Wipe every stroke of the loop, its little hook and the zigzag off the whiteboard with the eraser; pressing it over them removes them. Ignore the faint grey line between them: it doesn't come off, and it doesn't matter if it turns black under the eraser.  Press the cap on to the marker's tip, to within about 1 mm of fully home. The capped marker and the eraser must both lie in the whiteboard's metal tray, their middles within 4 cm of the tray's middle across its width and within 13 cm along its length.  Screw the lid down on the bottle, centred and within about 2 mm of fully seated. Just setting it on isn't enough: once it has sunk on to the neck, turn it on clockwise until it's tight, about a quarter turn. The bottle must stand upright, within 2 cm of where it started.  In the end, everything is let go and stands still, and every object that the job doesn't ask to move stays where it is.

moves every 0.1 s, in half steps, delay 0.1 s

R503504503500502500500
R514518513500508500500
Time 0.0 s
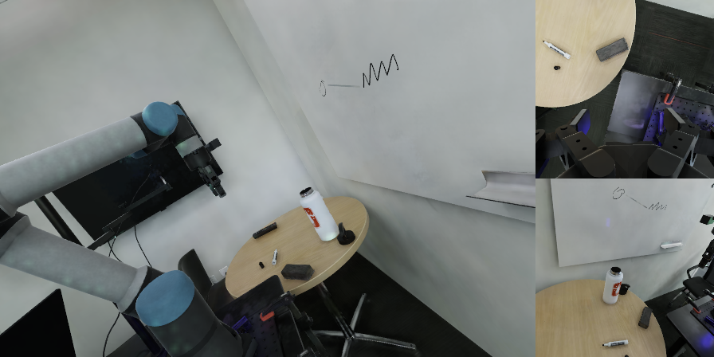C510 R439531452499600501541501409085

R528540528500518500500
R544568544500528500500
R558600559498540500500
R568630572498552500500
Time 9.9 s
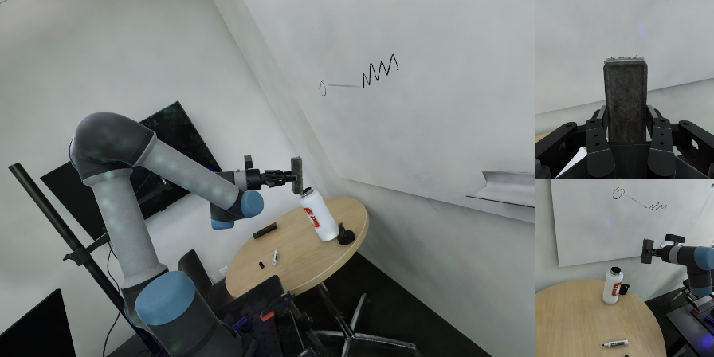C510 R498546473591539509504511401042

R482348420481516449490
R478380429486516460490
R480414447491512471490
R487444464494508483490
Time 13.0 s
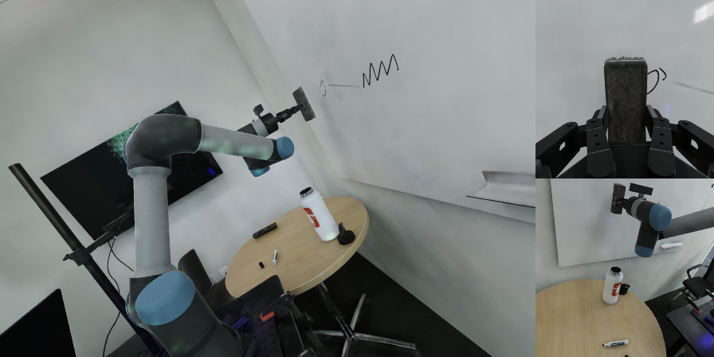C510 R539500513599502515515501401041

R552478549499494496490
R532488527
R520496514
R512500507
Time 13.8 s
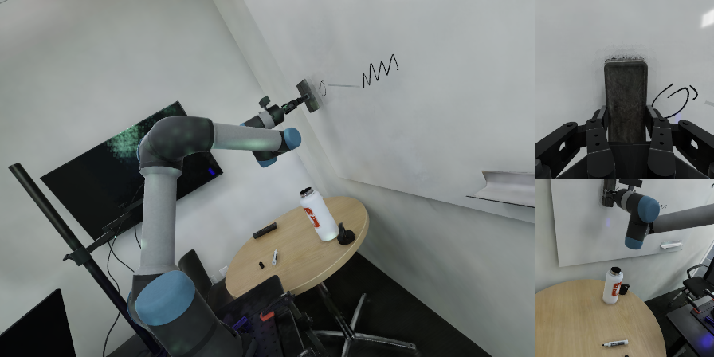C510 R546495521598500518518500402041

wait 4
R500500500
R502500501
R504500501
R506500500
R507500502
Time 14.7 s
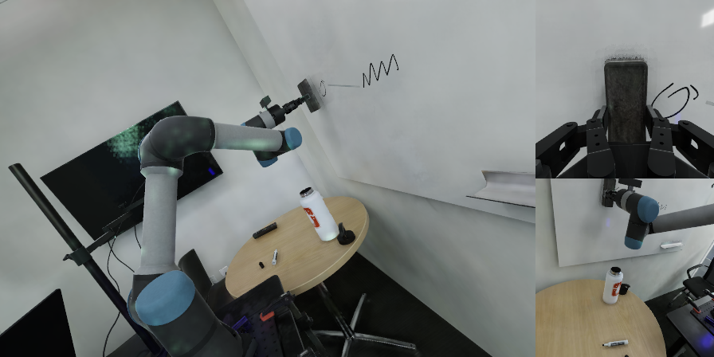C510 R547496521598500518518500402041

R509500502
R509500502
R509500502
R509500502
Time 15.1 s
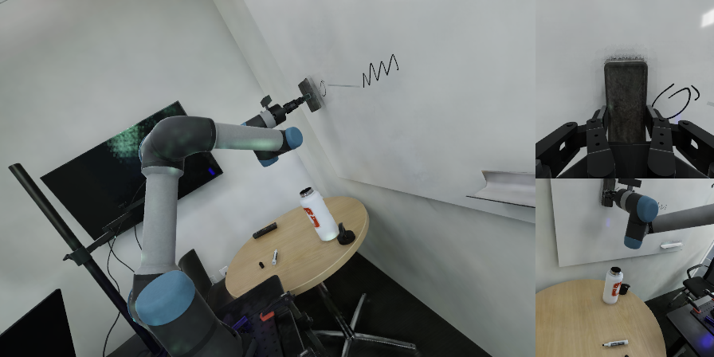C510 R548496521598500518518500402041

R509500502
R507500502
R507500502
R507500502
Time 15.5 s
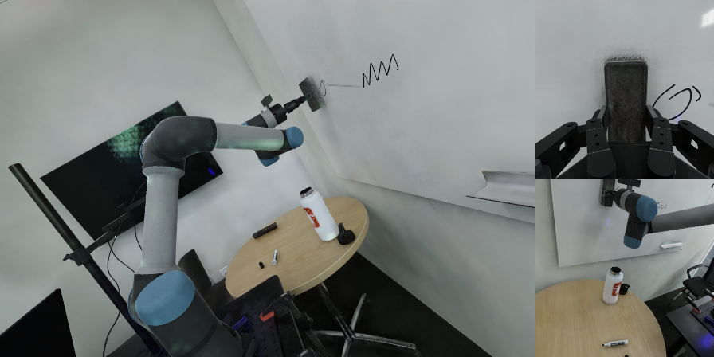C510 R549496521598500518518500402041

R509500502
R509500502
R509500502
R509500502
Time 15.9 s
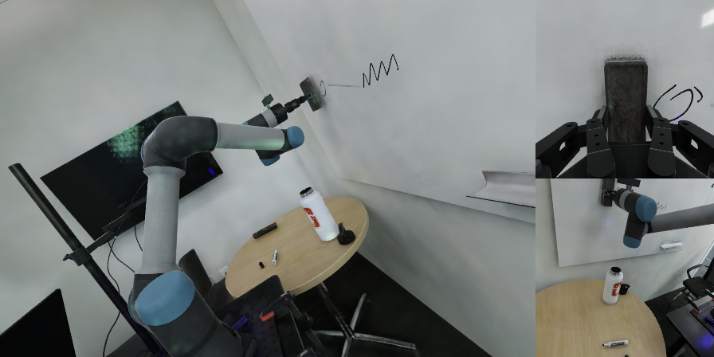C510 R550496521598500518518500402041

R509502502
R509502502
R509502502
R507500502
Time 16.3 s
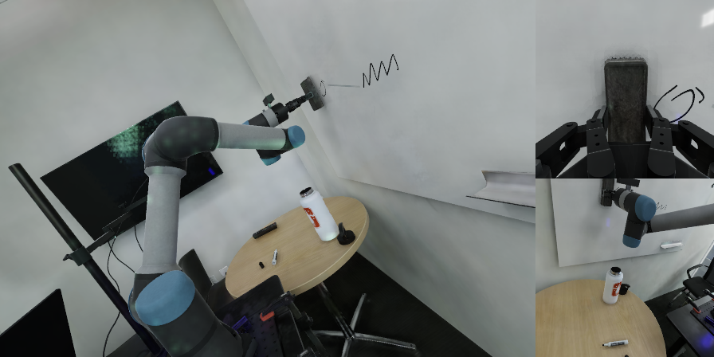C510 R551496522598500518518500402041

R507500502
R507500502
R509500502
R509500502
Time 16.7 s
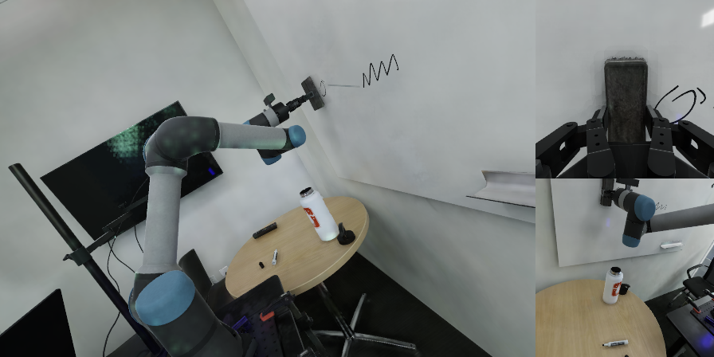C510 R552496522598500518518500402041

R500500500
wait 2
R496500499
R495500497
R493500498
R493500498
R493498498
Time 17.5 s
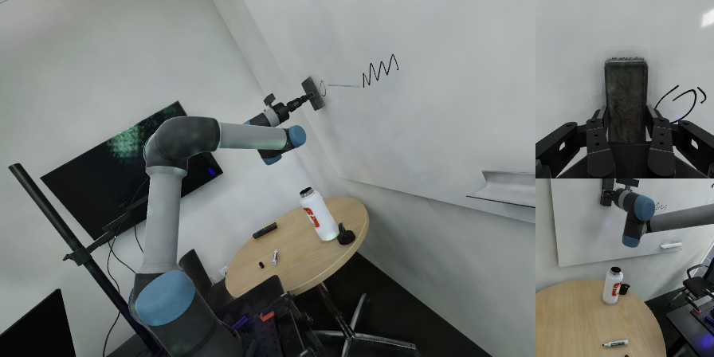C510 R552496522598500518518500402041

R493496498
R496496499
R496496499
R498496500
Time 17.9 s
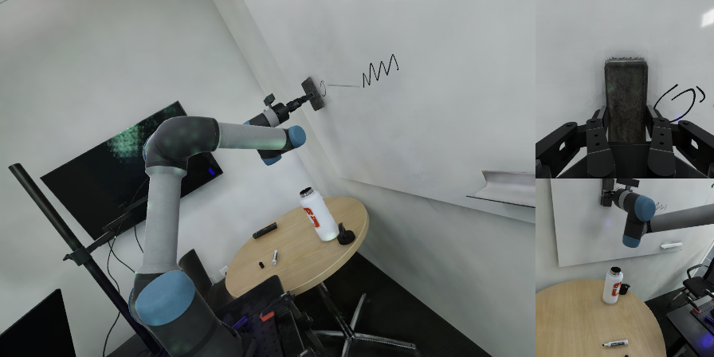C510 R551496521598500518518500402041

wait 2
R503500489
R509500477
R510500466
R514500459
R515500455
